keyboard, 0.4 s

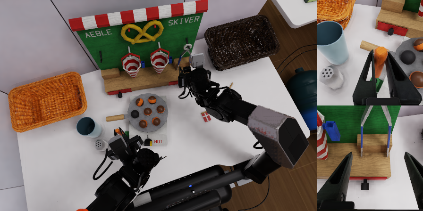R 120 697 348, -16 47 87, 98 0 17, 66. L -139 687 98, -46 34 82, 87 -1 49, 14. Camera 845, 0 96 27, 100 0 0

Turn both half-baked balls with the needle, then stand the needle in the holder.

R> x1 L> a1 f11 s1 x14
